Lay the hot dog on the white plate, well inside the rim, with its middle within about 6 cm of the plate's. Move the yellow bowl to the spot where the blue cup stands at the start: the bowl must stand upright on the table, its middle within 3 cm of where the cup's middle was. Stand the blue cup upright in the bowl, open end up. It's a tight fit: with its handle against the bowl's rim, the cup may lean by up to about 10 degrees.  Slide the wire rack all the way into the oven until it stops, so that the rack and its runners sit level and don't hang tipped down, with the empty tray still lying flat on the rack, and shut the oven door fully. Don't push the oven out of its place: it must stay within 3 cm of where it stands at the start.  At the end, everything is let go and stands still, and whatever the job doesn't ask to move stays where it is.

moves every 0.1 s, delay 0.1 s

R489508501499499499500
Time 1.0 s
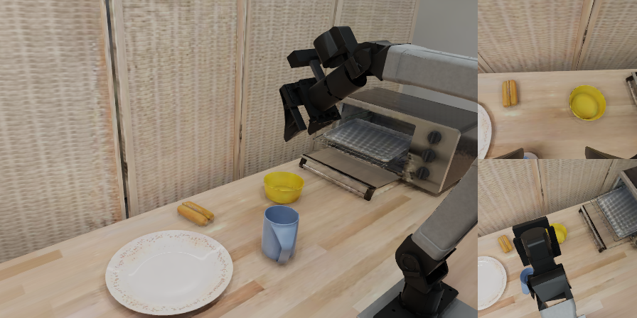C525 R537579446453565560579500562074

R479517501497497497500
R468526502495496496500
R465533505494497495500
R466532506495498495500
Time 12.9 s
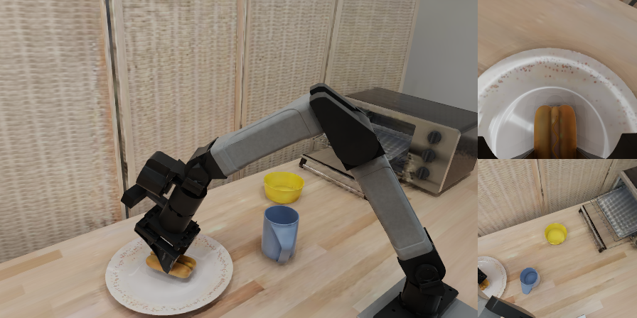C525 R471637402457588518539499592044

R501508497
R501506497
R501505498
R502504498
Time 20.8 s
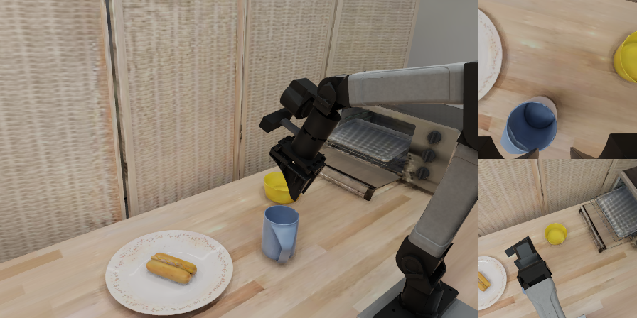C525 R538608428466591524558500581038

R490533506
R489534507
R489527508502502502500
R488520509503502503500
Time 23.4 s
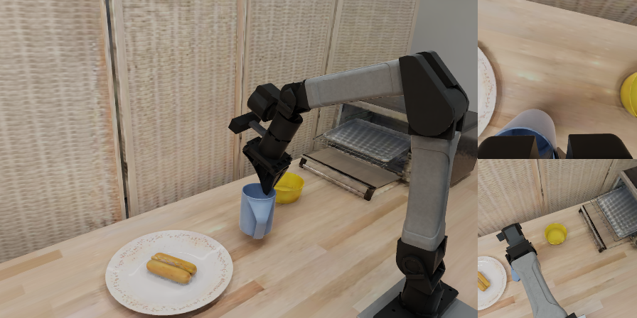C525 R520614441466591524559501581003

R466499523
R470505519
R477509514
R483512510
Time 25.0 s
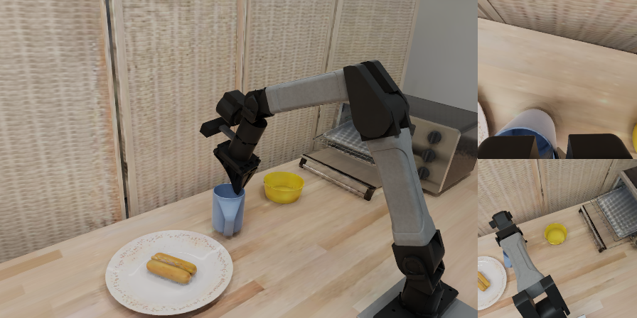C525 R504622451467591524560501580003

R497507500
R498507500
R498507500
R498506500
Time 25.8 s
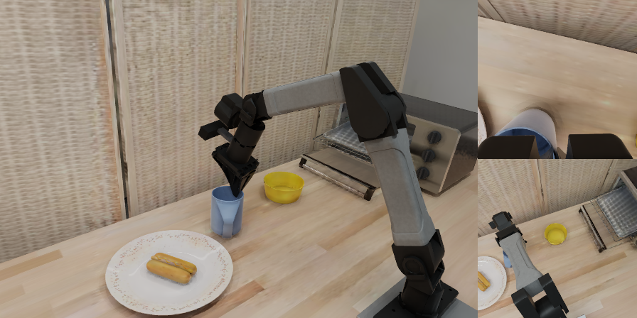C525 R503623451467591523559501581003

R500500500500499500524
R500500500500499500524
R500500500500499500520
hold
hold
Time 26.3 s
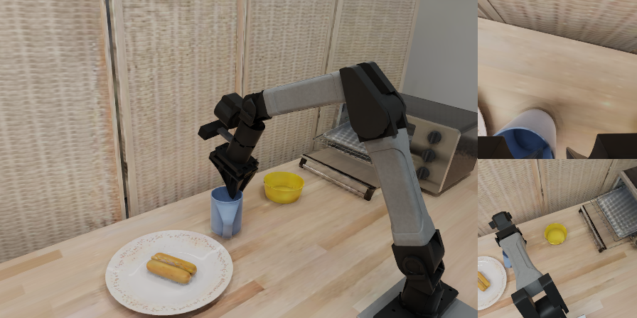C525 R503623452467591524559501581028

hold
R503487497
R505474495
R509453491
R511432490
R520441501504501500500
R531460511506501498500
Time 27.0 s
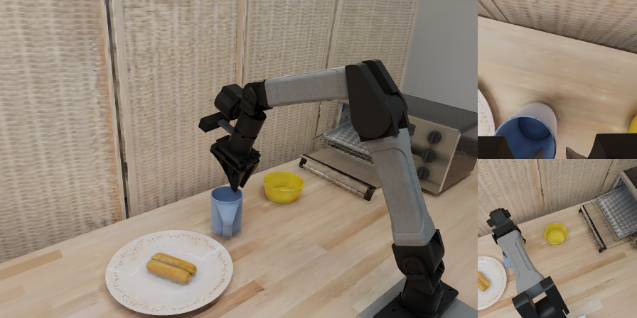C525 R504615450468592523559501581027

R538484515505502496500
R542504523504503493506
R542513527505503492506
R537512530507501494500
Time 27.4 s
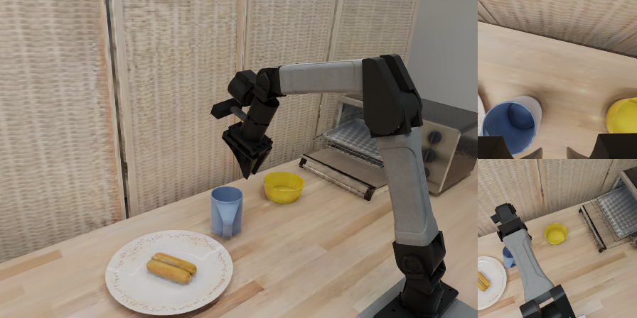C525 R513611455471592526561497579031

R523503524508500497500
R521502526509500498500
R520501527509500499500
R522503528509500499500
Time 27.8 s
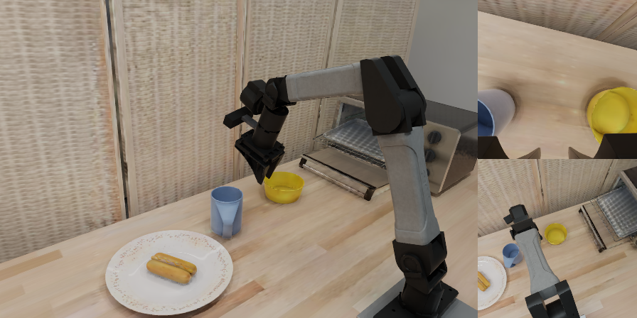C525 R522617461476593529561491578033

R523501527508501499500
R516496522508501499500
R511495518507500500504
R509496515506500500500
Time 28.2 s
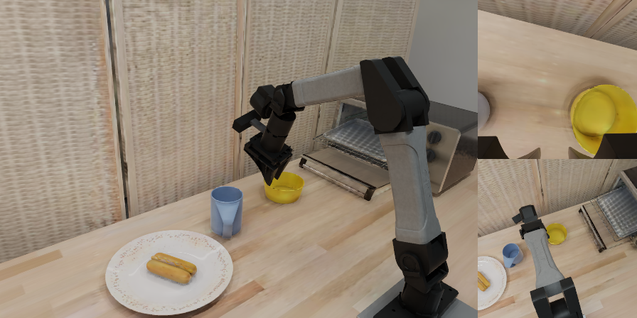C525 R528620467478592534562487577034

R511497514505500499500
R512497513505501499500
R511497513505501499500
R511498511504501499500
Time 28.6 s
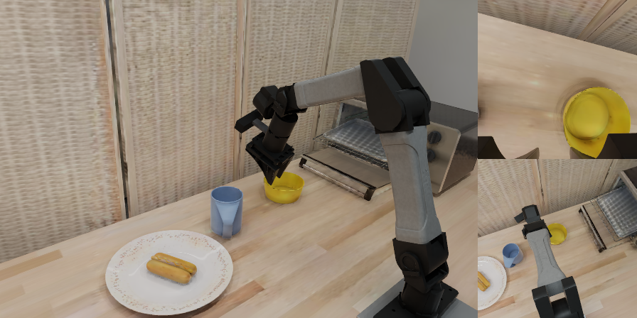C525 R529621470478591536562484577037

R511498511504501499500
R511498511504501499500
R509498509503501499500
R507496507
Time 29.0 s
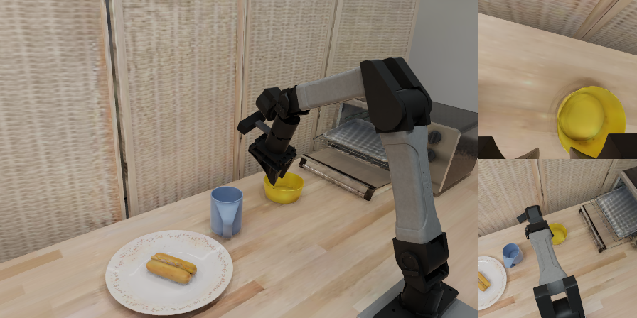C525 R531622471479590538562483576037

R505495506
R505495505
R505496505
R505496505
R504495504
R503496503
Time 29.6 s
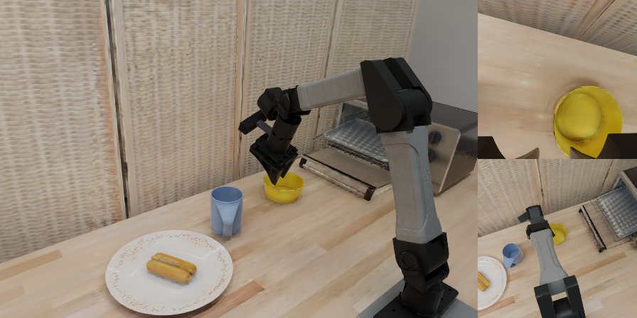C525 R532622472480590539562482576037

R501496502
R500496501
R499496501
R499496501
R499496501
R499497501
R499497500
R499497501
R499497500
R499497500
R499497500
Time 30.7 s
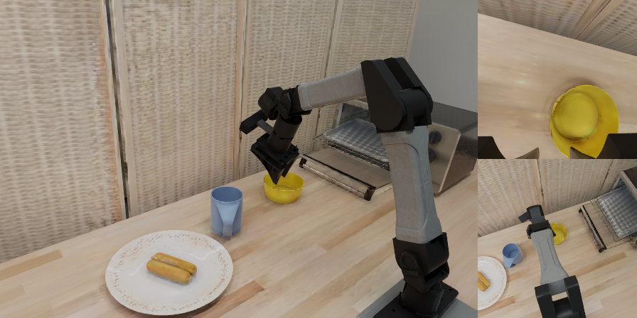C525 R533622473480590539562481576037

hold
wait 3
R495511506
R490521511
R487532514
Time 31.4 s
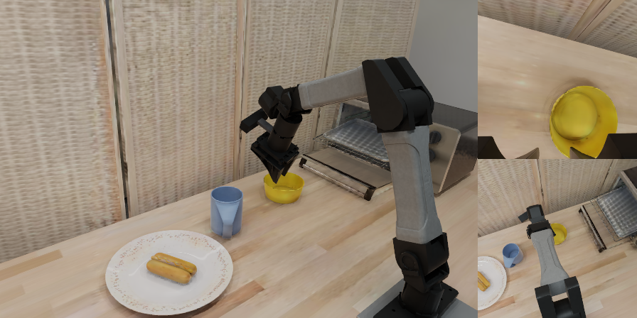C525 R532621474479589540563480576037

R487544512
R492546507497500498500
R494542504498500498500
R497531501
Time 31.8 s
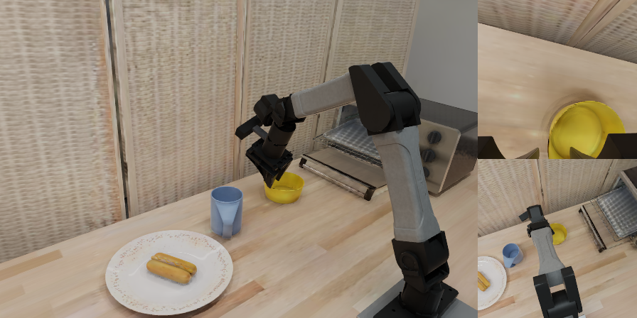C525 R529629478479588541563480575037

R499525498
R500523495497500498500
R501523493496500497500
R502523492495500497500
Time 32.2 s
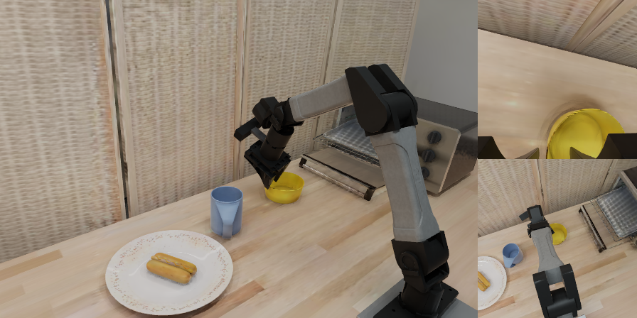C525 R528630480478587544563479575037

R503521491495500497500
R502514493496500498463
R500505497498500499463
R499499500500500501477
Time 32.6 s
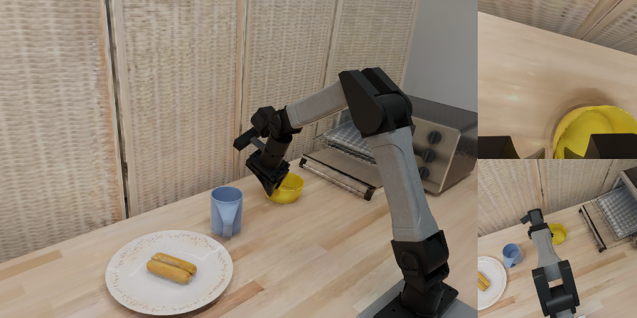C525 R529636478480590540562480576013

R499497500
R499497501
R499498500
R499488500
R499478500
R499467493
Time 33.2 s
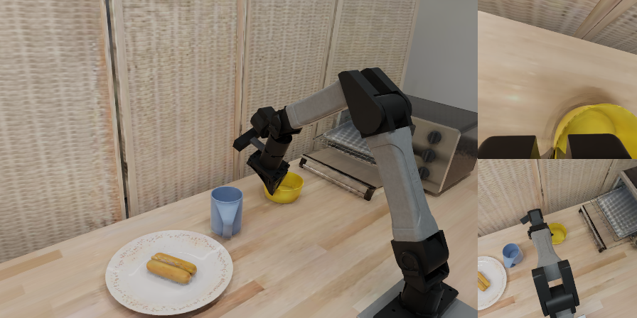C525 R529636477481590539562480576003

R498456487
R498458485
R497463488503500502497
R499473491
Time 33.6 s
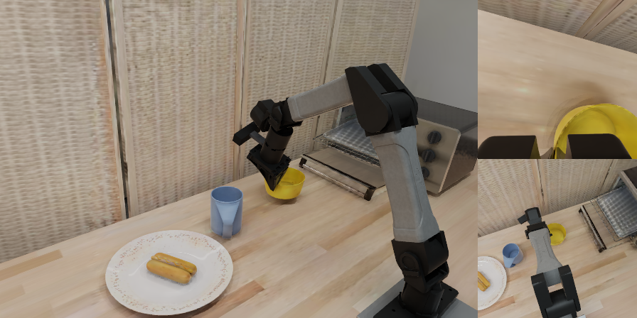C525 R529629474480590538562481576003

R502482491
R504486490
R504487491
R504487493
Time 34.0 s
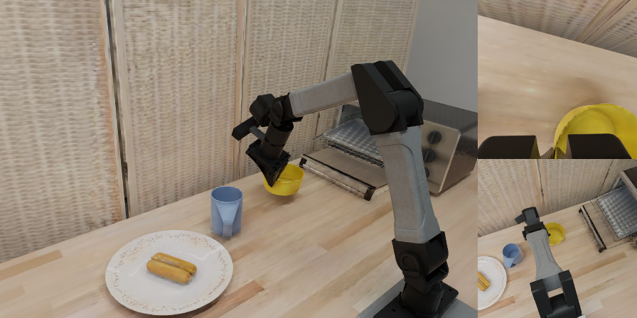C525 R528626472479590539562481576003

R504487496
R505488497
R505488498
R505488498
R504488498
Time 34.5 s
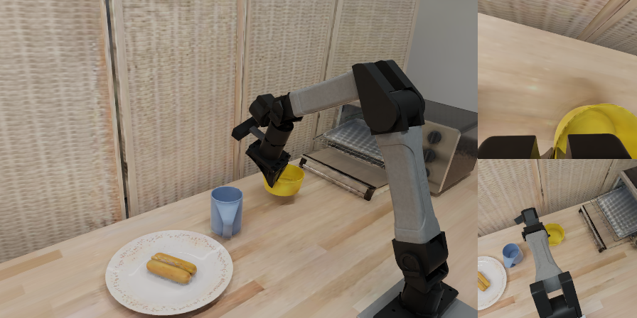C525 R528626471480590539562482576003

R504490499
R503494499
R502499499
R501502499
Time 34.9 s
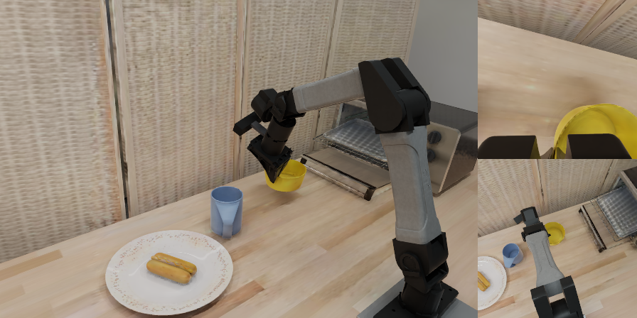C525 R528623471479589541563480575003

R501503499
hold
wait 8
R497502488
R495503475
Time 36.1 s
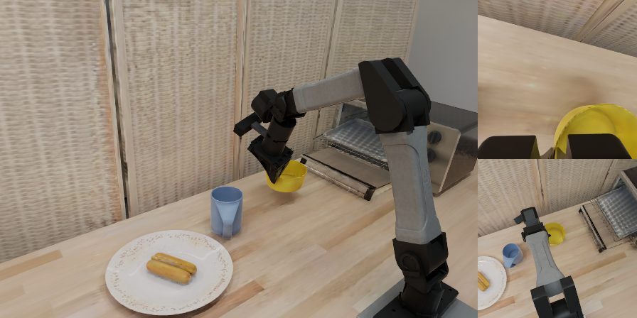C525 R529623470480589540563480575003

R492502462
R488495459
R486490464504502504497
R487490467505503504497
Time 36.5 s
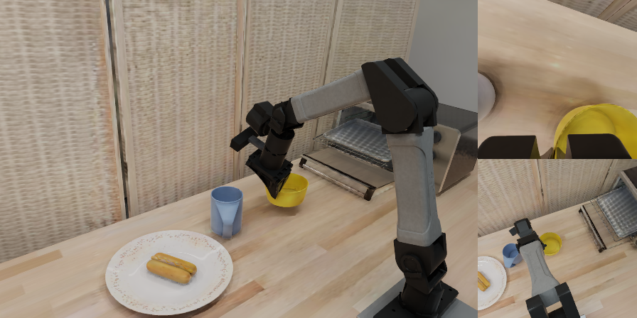C525 R528627456483592536560481578003

R488492467504503504497
R489495464503503503497
R489496463503504503497
R489496463503504504497
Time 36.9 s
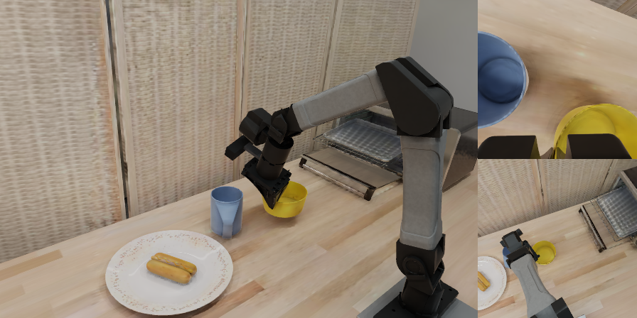C525 R526627443482591537559480578003

R489496463503504504497
R490496463503504504497
R489496462503505504497
R490497462503505503497
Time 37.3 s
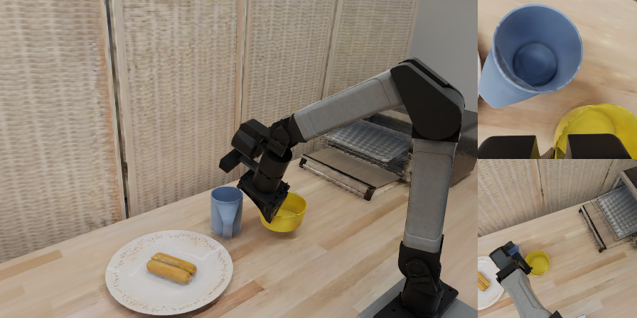C525 R523627429482591538558479578003

R493497476502505503497
R496500480502505502497
R499503482501505502497
R499505481502504501497
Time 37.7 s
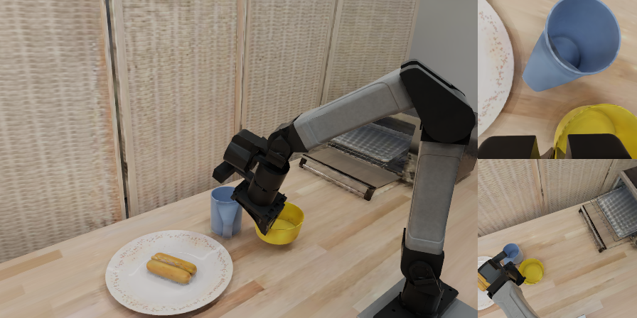C525 R520628419481590539560479578003

R496504481501503502497
R495501487501503503497
R496502494501503503497
R496504498502503503497
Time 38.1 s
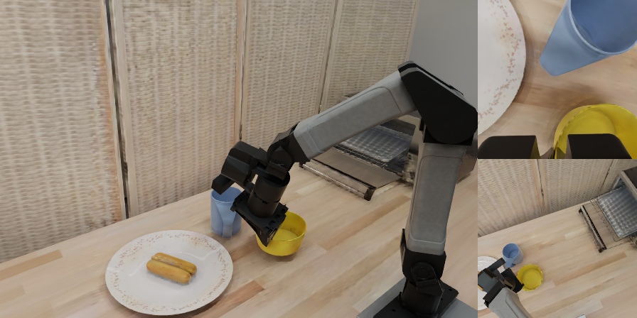C525 R521631413482590539560479577003

R496505500502502503497
R495506500502502503497
R494507500501501503497
R494508500
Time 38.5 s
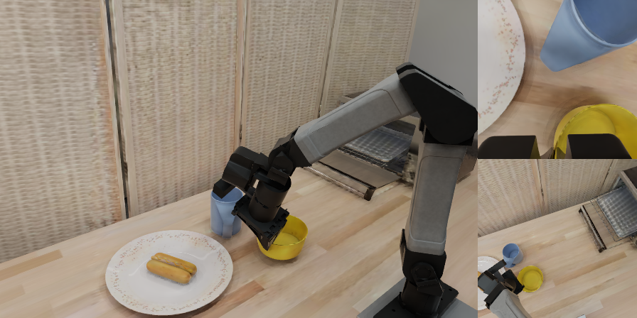C525 R521633412482590540561478576003

R494507500
R495505500
R495504500
R496503500
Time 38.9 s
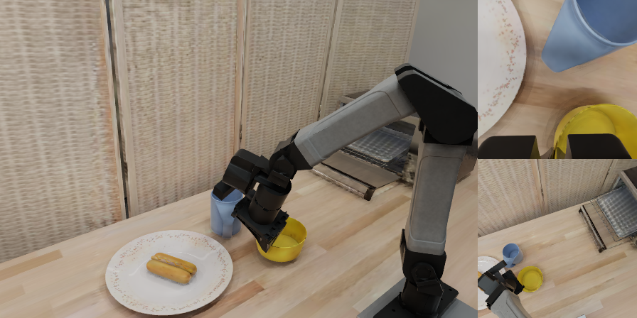C525 R521634412481589540562479576003

R497503500
R497503500
R498503500
R498502500500501500526
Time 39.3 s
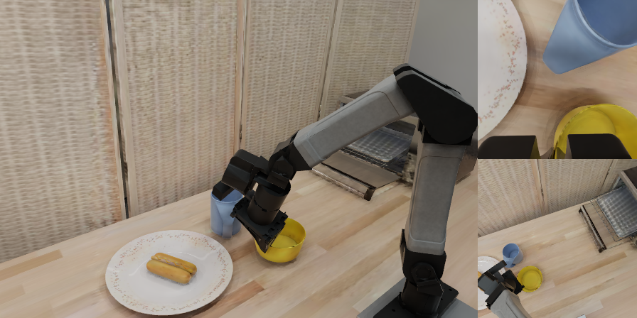C525 R520634412481589540562479576003

R499500500501501500526
R499500500501500500522
hold
hold
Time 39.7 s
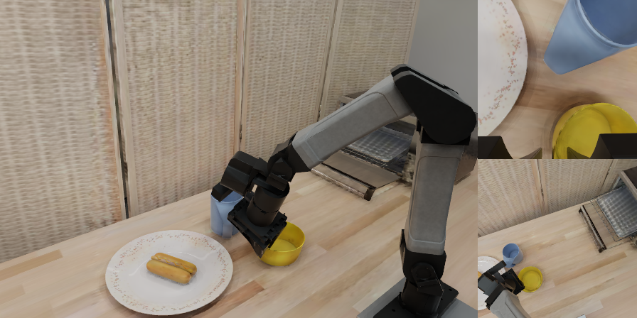C525 R520635412481589541562479575030

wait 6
R501486500
R501472500
R499450505499501500500
R496431509499501502500
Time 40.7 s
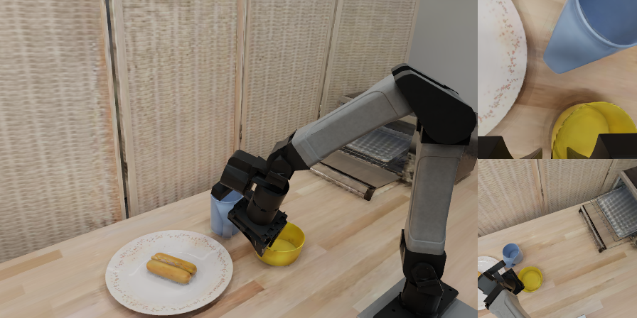C525 R520632412482590541562478575029

R495423518498502504500
R501426523496502503500
R506447528493502501500
R506466529491501499500
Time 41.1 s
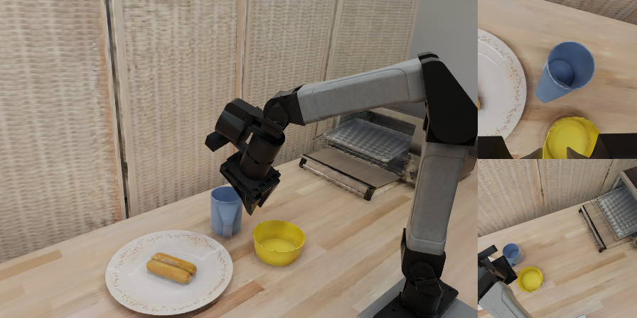C525 R513609420476587543567483572029

R504482528490500498500
R500498529489500499505
R497505527489499501505
R496506524491499502500
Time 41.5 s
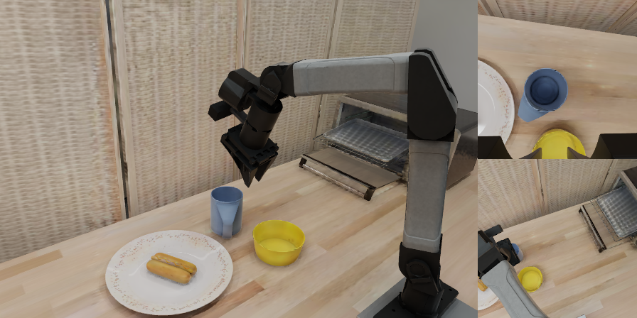C525 R512603433476589539572489569032

R494505520493499503500
R494500511495498503500
R494500509496498503500
R494500509497498503500
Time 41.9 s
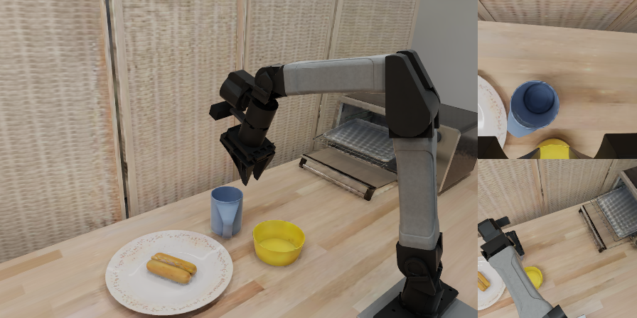C525 R511606439477591534574494567034

R494502511497498503500
R495502511497498503500
R494501510498499504500
R494499510499499504500
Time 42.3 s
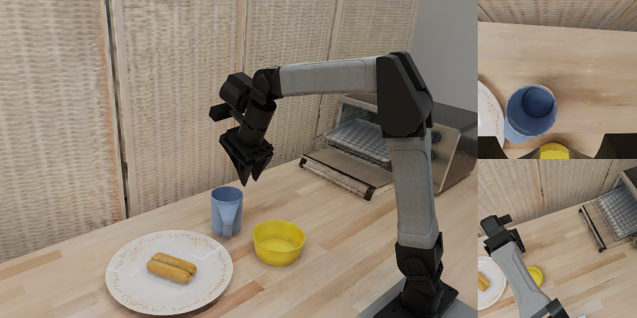C525 R511608442477592532574496567034

R493498510499499504500
R493499511499499504500
R494498509499498504500
R495497506500498503500
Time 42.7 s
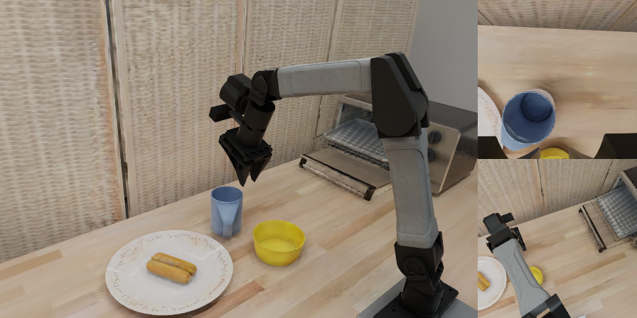C525 R510610444476592531575498567034

R495495504500498503500
R495495503500498503500
R496495503500498503500
R496495503500498503500
R497495503
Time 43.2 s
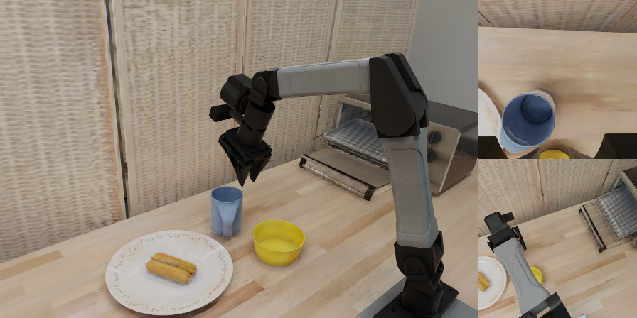C525 R510610445474592530574499567034

R498496503
R499498501
hold
hold
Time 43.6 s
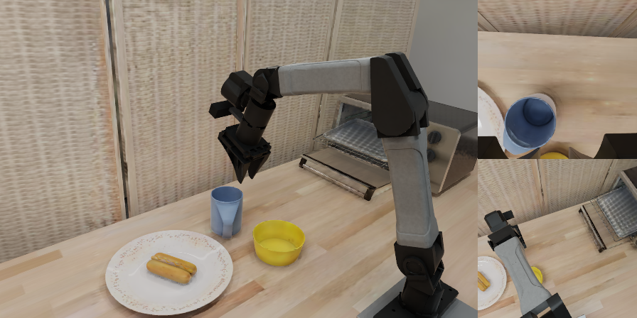C525 R509609446472591530573500568034

hold
R495511505
R489522510
R486531512
R487534512
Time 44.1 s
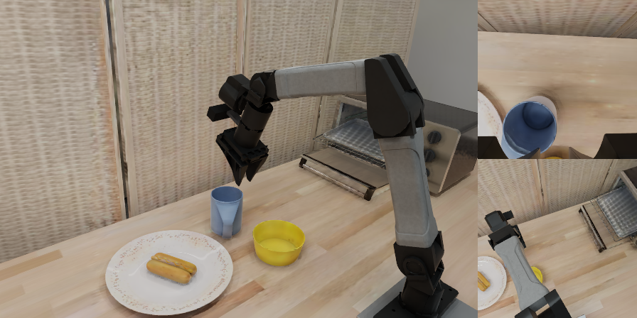C525 R507613447473592529573500568034

R490528509
R494525506
R498518503
R500513501
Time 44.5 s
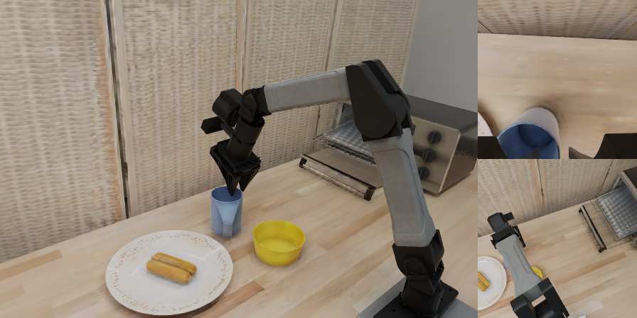C525 R504621450472591530573500568034

R502507500
R503506499
R504506498
R504505497
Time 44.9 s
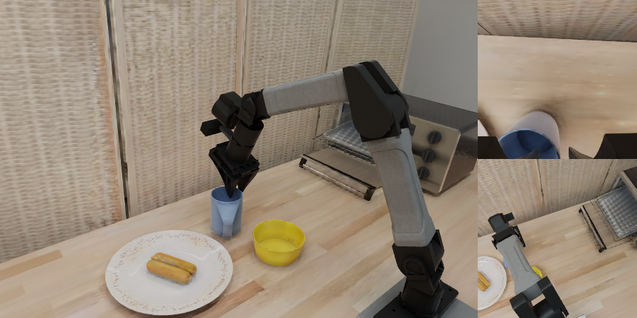C525 R503622450471591530573500568034

R502503498500500499466
R502501499500500499466
R501500500500500500480
hold
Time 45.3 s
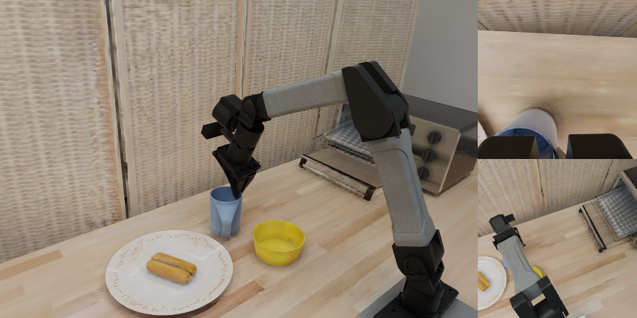C525 R504623450472591530573500568003

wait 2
R503485498
R505471495
R510449492
R512428489
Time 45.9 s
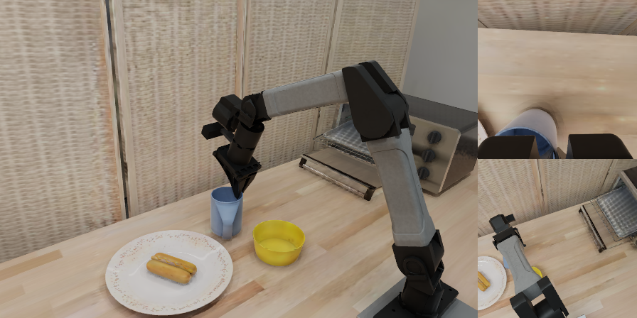C525 R505622449474592528573500568003

R520415485502500502497
R519433486502500502497
R530442479
R538465475
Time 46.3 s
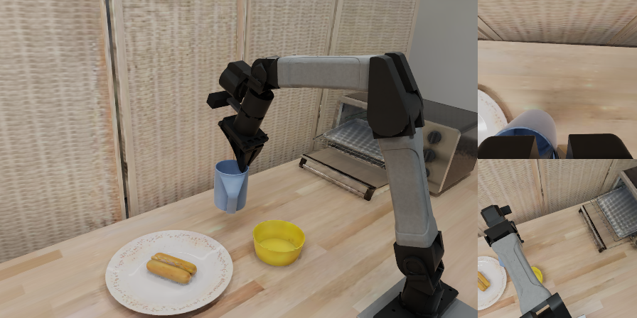C525 R508602447470590531573500568003

R544476471498500497497
R546480470
R534485476
R529497480
